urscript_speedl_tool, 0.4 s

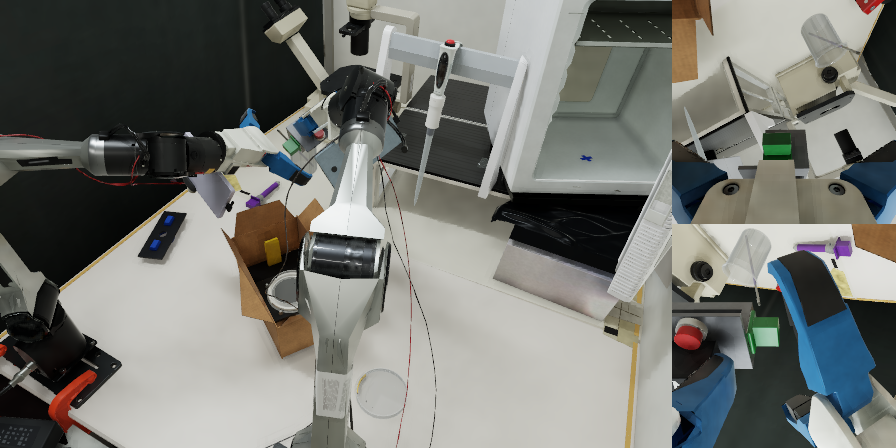R -48 518 822, -27 63 73, -77 31 -56, 33. L -108 566 803, 43 55 72, -64 -37 67, 45. Camera 820, 0 69 72, 100 1 0

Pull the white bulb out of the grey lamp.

speedl(in_tool([0.000, 0.000, 0.000, 0.00, 0.00, 0.00]), a=5) # right
rq_move(218) # right
speedl(in_tool([-0.001, 0.000, 0.011, -0.01, -0.01, 0.00]), a=5) # left
rq_move(185) # left
